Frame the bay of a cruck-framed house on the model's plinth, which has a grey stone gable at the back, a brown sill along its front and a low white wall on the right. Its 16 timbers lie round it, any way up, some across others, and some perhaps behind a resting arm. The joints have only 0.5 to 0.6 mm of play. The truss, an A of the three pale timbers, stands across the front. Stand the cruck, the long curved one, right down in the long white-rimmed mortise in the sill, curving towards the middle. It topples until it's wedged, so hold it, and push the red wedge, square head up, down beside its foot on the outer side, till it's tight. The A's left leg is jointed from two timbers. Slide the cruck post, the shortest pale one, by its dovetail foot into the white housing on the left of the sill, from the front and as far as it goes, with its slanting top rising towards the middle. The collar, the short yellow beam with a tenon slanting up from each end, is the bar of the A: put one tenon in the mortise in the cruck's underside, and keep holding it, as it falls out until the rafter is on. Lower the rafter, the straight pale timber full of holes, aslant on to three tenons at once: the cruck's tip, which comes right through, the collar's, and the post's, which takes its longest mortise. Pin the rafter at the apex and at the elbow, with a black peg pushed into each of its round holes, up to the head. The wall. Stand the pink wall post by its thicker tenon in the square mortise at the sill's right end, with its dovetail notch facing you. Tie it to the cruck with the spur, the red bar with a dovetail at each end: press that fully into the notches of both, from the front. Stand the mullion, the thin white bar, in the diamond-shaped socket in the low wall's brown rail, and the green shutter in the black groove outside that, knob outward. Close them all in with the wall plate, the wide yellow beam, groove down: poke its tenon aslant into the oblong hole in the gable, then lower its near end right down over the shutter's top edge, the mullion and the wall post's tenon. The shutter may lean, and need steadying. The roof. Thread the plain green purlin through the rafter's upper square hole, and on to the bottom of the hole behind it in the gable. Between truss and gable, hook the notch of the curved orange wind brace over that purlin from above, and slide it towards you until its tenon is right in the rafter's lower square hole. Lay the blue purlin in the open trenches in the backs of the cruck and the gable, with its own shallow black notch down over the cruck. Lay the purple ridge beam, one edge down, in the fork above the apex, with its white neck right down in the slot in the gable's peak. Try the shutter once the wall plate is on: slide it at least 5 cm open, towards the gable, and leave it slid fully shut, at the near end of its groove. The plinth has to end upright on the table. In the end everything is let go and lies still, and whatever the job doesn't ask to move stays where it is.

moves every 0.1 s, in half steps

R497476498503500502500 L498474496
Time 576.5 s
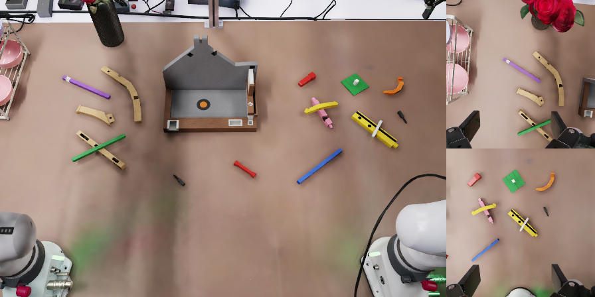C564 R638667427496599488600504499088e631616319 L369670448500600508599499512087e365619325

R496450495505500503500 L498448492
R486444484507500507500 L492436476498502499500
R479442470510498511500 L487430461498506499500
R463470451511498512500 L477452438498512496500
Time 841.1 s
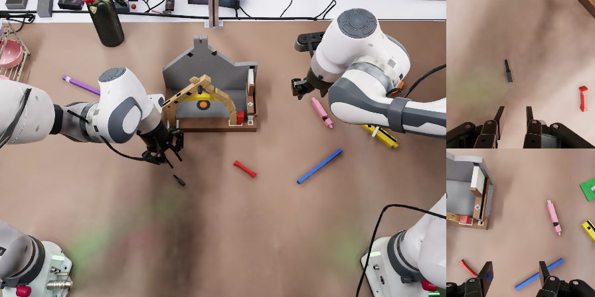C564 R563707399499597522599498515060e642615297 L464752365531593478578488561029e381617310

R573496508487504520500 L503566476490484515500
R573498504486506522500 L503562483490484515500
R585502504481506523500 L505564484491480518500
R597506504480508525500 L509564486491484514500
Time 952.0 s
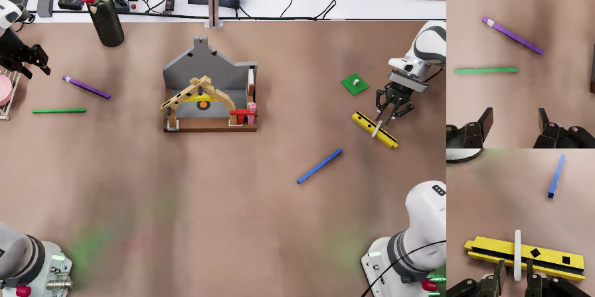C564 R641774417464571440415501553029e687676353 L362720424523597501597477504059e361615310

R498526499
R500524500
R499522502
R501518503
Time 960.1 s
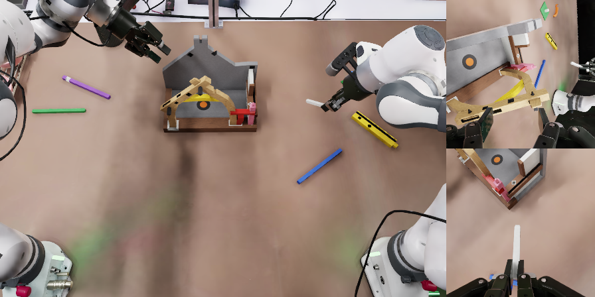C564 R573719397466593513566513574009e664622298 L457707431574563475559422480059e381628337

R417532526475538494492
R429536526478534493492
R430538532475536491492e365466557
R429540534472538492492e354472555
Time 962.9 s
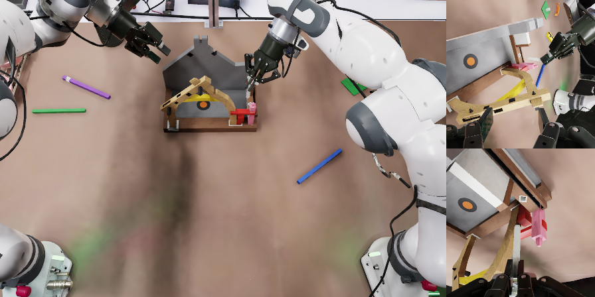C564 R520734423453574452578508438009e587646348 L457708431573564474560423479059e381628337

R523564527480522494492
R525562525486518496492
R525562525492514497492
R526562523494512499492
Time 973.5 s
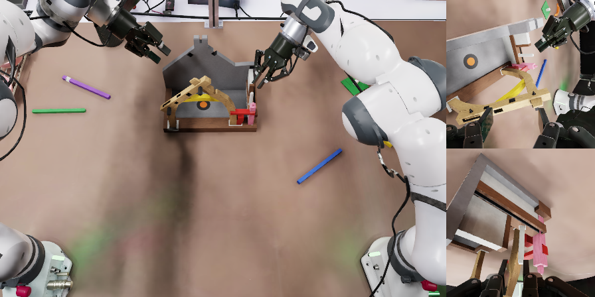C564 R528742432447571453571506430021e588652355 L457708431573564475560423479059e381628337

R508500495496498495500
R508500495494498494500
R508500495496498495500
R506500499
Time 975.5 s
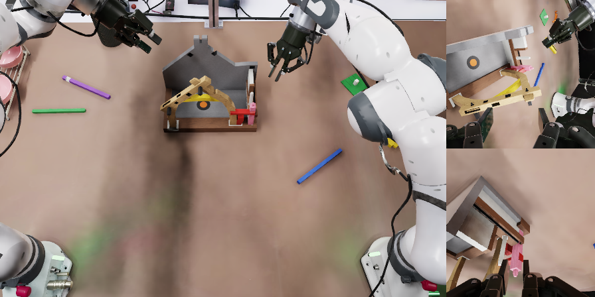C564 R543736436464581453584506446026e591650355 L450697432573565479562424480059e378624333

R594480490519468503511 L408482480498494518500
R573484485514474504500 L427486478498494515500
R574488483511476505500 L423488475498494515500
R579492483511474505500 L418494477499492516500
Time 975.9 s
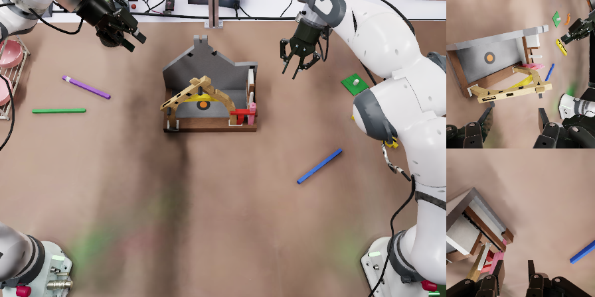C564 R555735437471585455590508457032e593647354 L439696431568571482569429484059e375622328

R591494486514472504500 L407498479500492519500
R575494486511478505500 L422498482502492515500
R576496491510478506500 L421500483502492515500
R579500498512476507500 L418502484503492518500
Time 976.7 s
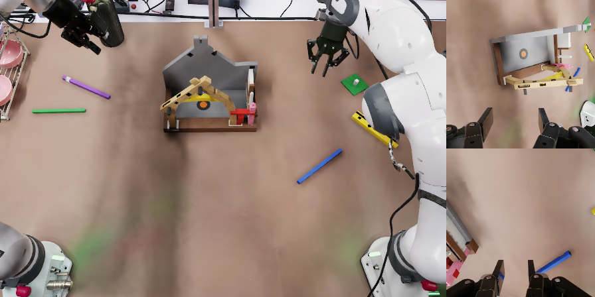C564 R580736440483589458597508478032e598645354 L416697429557581489581442489059e369618320

R581508513513474506500 L408508485503490521500
R563506509510478506500 L424506485502492515500
R564510512509476508500 L422506484502492515500
R567514518510474506500 L417508486503492518500
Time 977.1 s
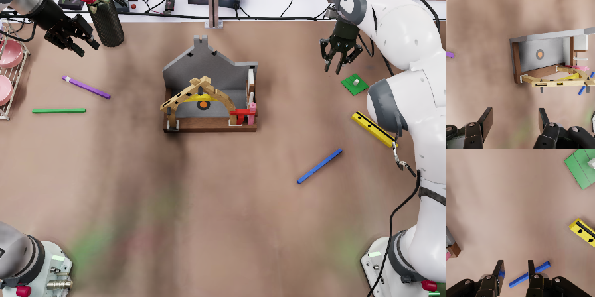C564 R592737444488591460599508488032e600645356 L405699428551586492585449493059e366616316

R576520526513470506500 L407510486503490521500
R562518522511476505500 L423506487504492517500
R563526528510474504500 L422508484504492517500
R564534533510472504500 L418510484504492519500
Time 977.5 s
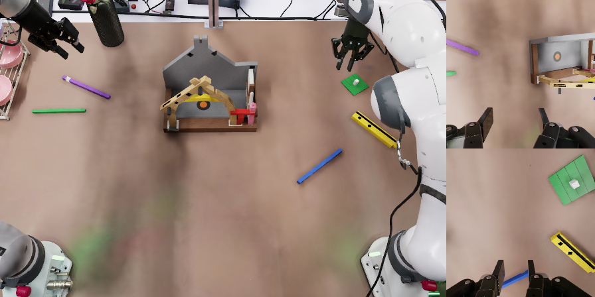C564 R602738447491592463600509499032e603645358 L393701427544590495590456496059e364616313

R572540543511468502500 L408514485502492523500
R558536539509472501500 L426510486503494518500
R558540546510470499500 L423514487503494518500
R560544552510466499500 L419518487504492519500
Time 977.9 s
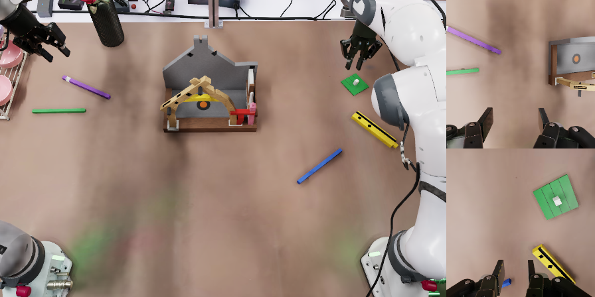C564 R612743452496594465599508511032e605648361 L382704426536593498593464499059e363615311

R564548559511462497500 L410524486502492523500
R552542549510468499500 L429516486503492518500
R549550550508466498500e515534528 L431524485502494515500
R546558550510460499500e514536527 L430534487503496514500
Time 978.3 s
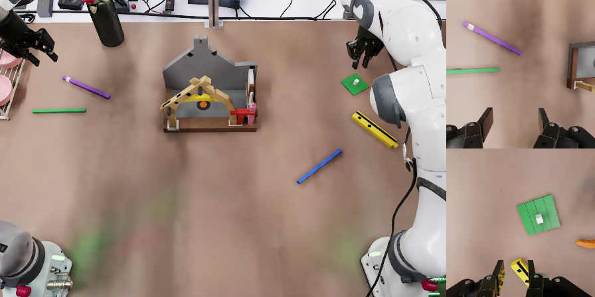C564 R620749459503595469597506525032e606653364 L371708426528596500596472502059e362615309

R542558550510460499500 L432540488503496514500
R536560541508460498500 L444550488503498511500
R527558531507462497500 L459550491502500508500
R517552525507466497500 L469548493501502506500
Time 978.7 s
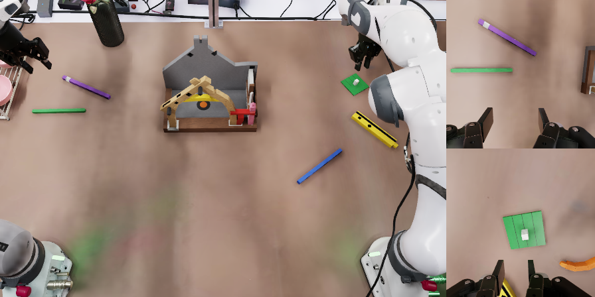C564 R625757464509596473591503541032e607657367 L365715424525597502597475506059e361615309

R512546519506470499500 L474544496500506504500
R509530513504478500500 L478530498500506504500
R507526507504484500500 L482518503501506503500
R506524501503486499500 L484510507501506503500
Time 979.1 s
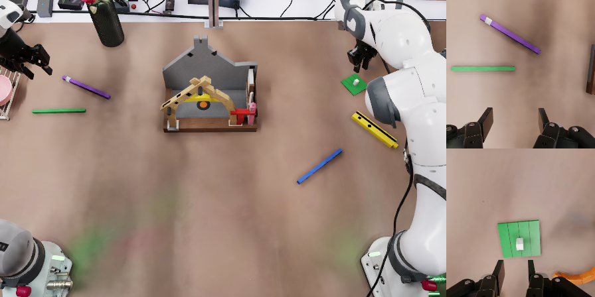C564 R626761466512596476588501548032e606659368 L364719423524597501597476506059e361615309

R506526499502488501500 L483506508501506503500
R505528496502488501500 L483506508501506503500
R506530494502488501500 L483506508501506503500
R506530494502488501500 L486504508
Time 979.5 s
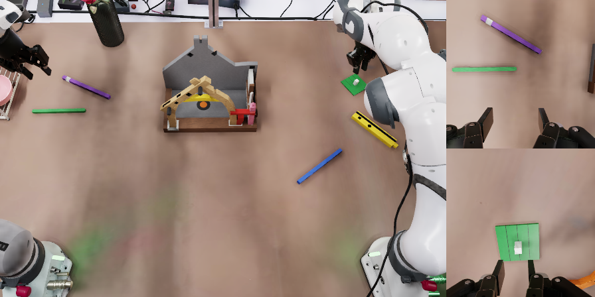C564 R626764466513596476587501550032e606660368 L362720423524597501597476505059e361615310

R505528492502490501500 L490502508
R504522493502490501500 L497500508
R504516493502492501500 L500498507
R501510494502492501500 L501496506
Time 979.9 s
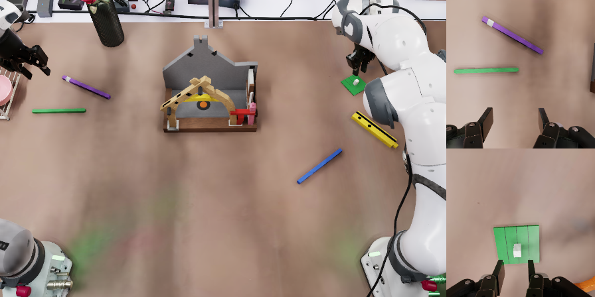C564 R627766466513596477586500550032e606661369 L362720424523597501597477504059e361615311

R501508494502492501500 L501498503
R501508494502492501500
R501508494502492501500
R501506491502494501500 L499498497
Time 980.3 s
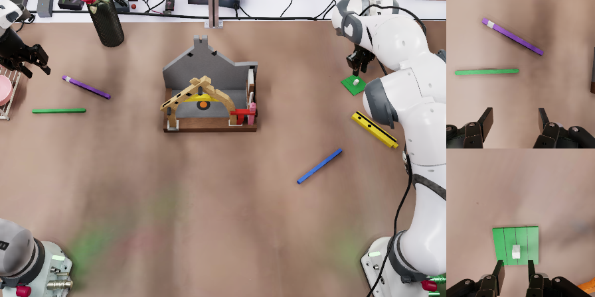C564 R627767466513597478585500552032e606661369 L362720424523597501597477503059e362615311

R500502493 L500498496
R500496493 L500498496
R499492494 L502498497
R500488496 L502498497
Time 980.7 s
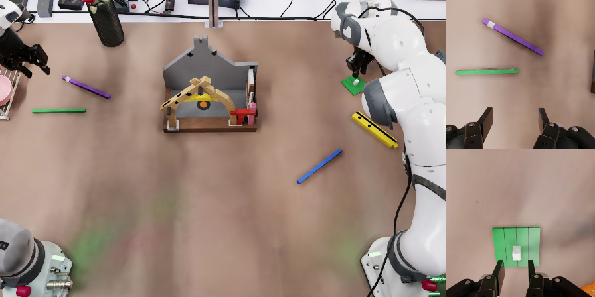C564 R627768466514597478584500554032e605660368 L361720424523597501597477503059e362615311

R499490497 L502498497
R499492497 L502498497
hold
hold
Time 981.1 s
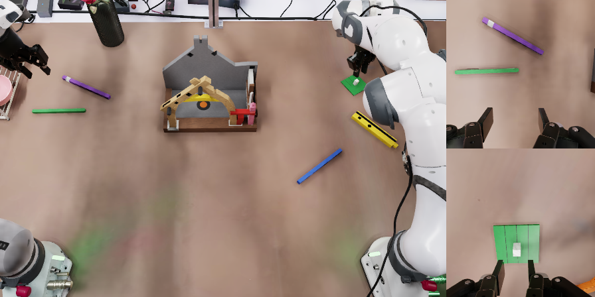C564 R627766465514597478585500553032e605659368 L362720424523597501597477503059e362615311

hold
R497504501
R496504502
R498502503
R498502503
R500502504
R500502504
R500502504
R502518501500500500513
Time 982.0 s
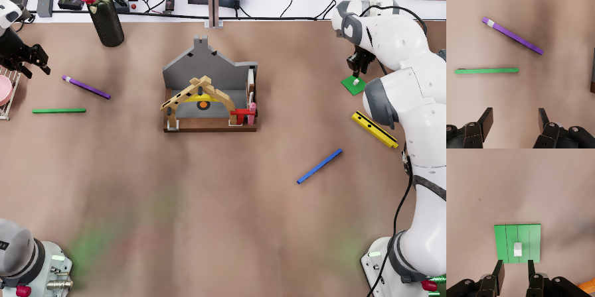C564 R627767465514597478585500553032e605659368 L362720424523597501597477504059e362615311

R503536499500500500513
R504550498499500502513
R504556498
R503554499
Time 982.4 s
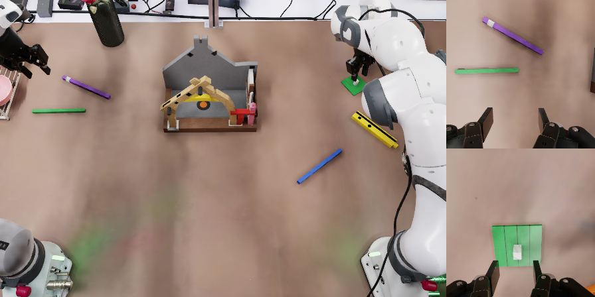C564 R628771464514596478584500554045e605660368 L362720424523597501597477504059e362615311

R502546501
R501540503
R500530504
R499528506
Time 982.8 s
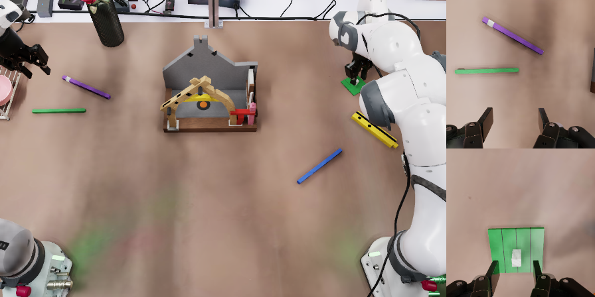C564 R628775463515596477584499554045e604662369 L362720424523597501597477504059e362615311

R499528506
R499526506
R500526504
R500524504
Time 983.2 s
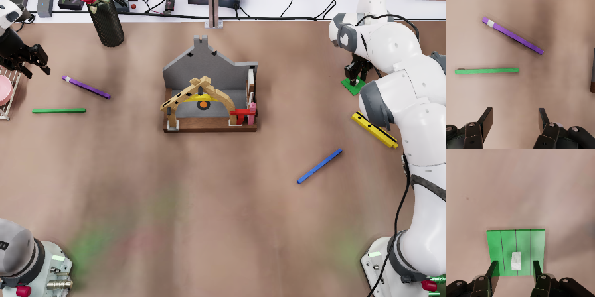C564 R628777463515596478584499554045e604662369 L362720424523597501597477504059e362615311

R499524506
R499524506
R499522506
R499520506
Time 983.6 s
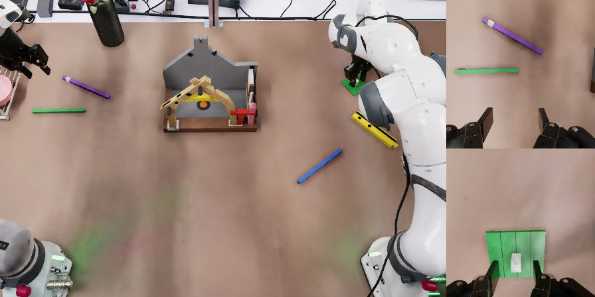C564 R628778463515596478584499554045e604663369 L362720424523597501597477504059e362615311

R499518506
R497516505
R497516505
R499514506
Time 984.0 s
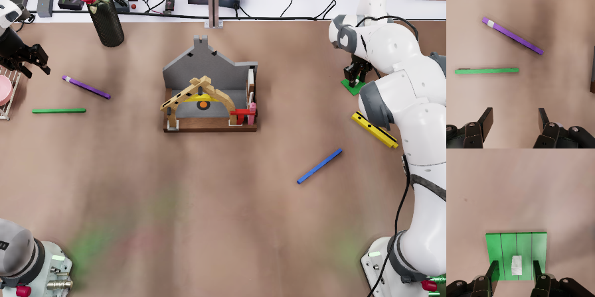C564 R628779463514597478584501554045e604663369 L362720424523597501597477504059e362615311

R501510506
R500504507
R499500506
R496496507
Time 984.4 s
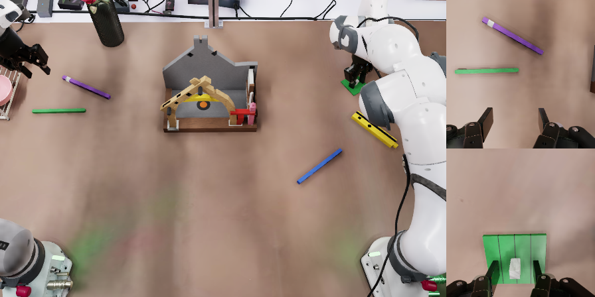C564 R628780463513597478585501553045e605664370 L362720424523597501597477504059e362615311

R497496505
hold
hold
hold
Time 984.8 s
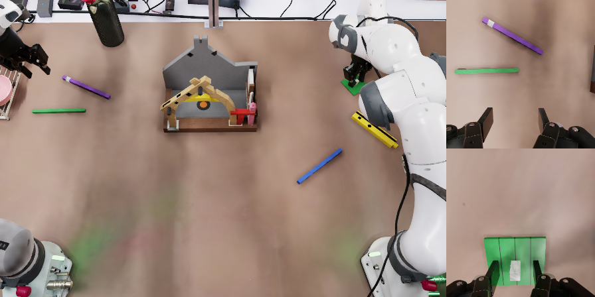C564 R628780464513597478584501554045e605664370 L362720424523597501597477504059e362615311

hold
hold
hold
hold
R501498498498500499460
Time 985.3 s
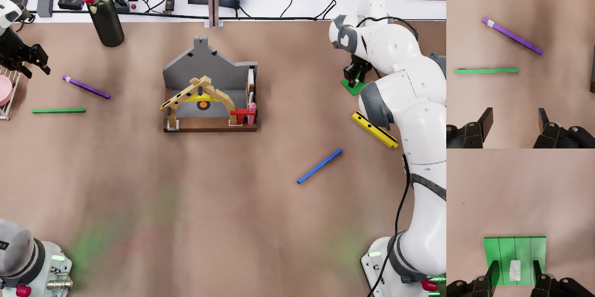C564 R628780464513597478584501554045e605664370 L362720424523597501597477504059e362615311

R501498498499500497460
R500500500501500498460
R501500498501500498472
R501500498501500498488
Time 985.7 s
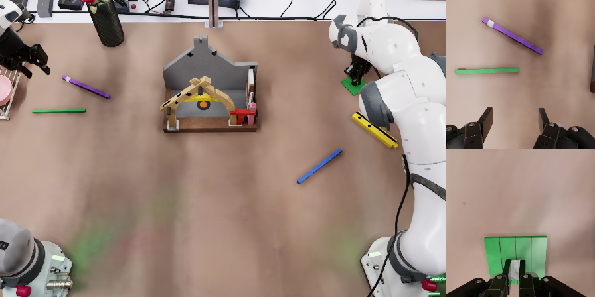C564 R628780464513597478584501554012e605664370 L362720424523597501597477504059e362615311

R501500498501500498488
R501500498501500498488
hold
hold
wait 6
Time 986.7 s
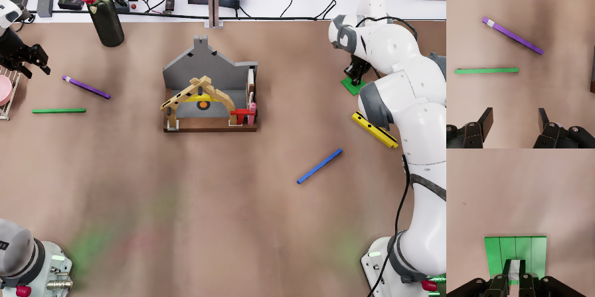C564 R628780464513597478584501554012e604664370 L362720424523597501597477504059e362615311

hold
hold
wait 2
R501484498 L507478497497504505500
R501468498 L515454495492508509500
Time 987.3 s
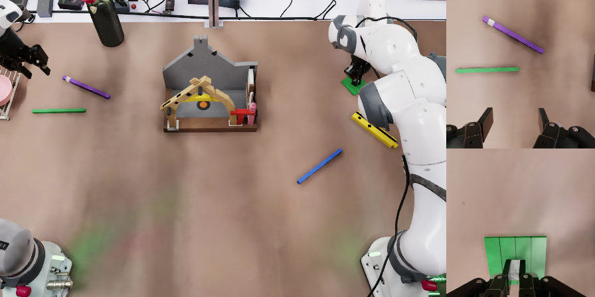C564 R628780464514597478584500554012e604664370 L362719423522598500598478503059e362615310

R501454498 L540444489491510514500
R497438498 L560440491492512516500
R489430491496502510490 L577456490496512518500
R486426482491504518490 L587474486496510518500
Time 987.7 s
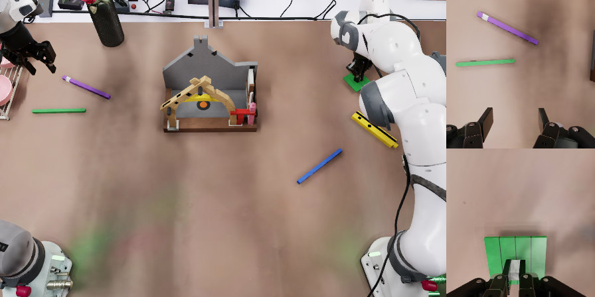C564 R629775465513597479585500553012e605662369 L371712420513599495599487498059e363615307

R485424479490506524490 L589488483497510517500
R487440483491504522490 L562496487497508512500
R478440479491504530490 L561504486498506511500
R463440472491504537490 L561508482501506510500
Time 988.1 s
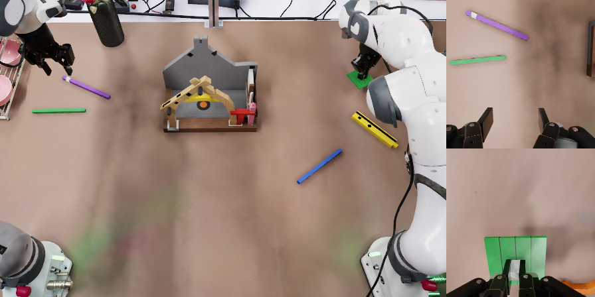C564 R629767462506597475587507549012e608658368 L382711418505600494600494494059e365614306

R453432466490504543490 L574510476501508510500
R459438472493502538490 L563508478502506508500
R450436464493504538490 L568510479504506509500
R440434453492504540490 L571512481504506509500
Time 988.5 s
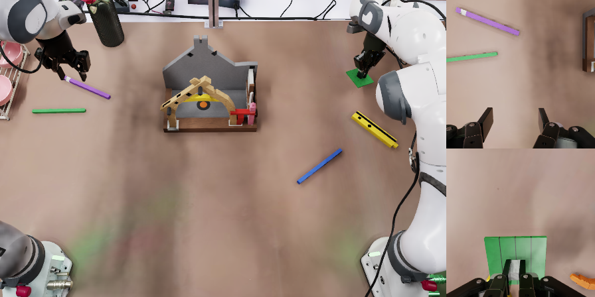C564 R625762458493595471587520545012e611654367 L393712413500600494600500491059e366614305

R427432443491504544490 L581516480505508510500
R438440452493502538490 L566514485506506506500
R433438449494502539490 L570518487506506506500
R425438446493504541490 L571518485507506507500
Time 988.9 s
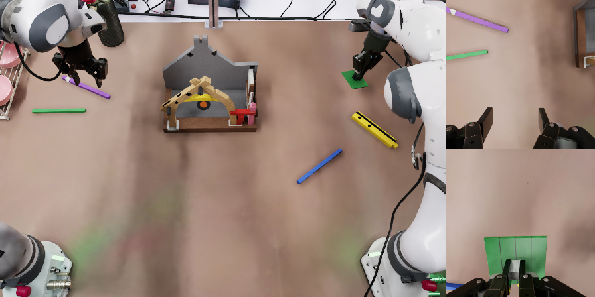C564 R618756451479592468585534541012e613648363 L404713410494600495599505488059e368614304

R416436438494504543490 L579520483507508507500
R429442448495502537490 L569518489506508506500
R426442449495502537490 L571522488507508504500
R419440449494504539490 L575524490508506505500
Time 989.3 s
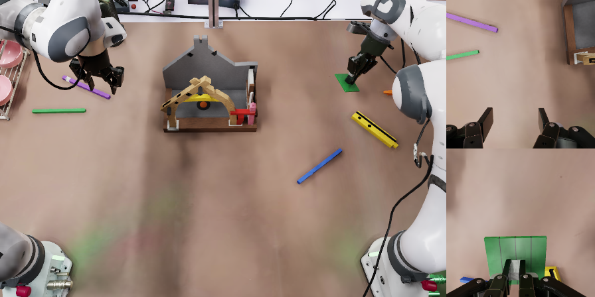C564 R608752444466587465581546536012e614643360 L415714405490599498598510485059e370614303

R409440445493504541490 L585528489507506507500
R426444456497502536490e530458467 L573526494506506506500
R423446457498502534490e530460467 L577530494506508506500
R416444457498504537490 L581534499506508506500
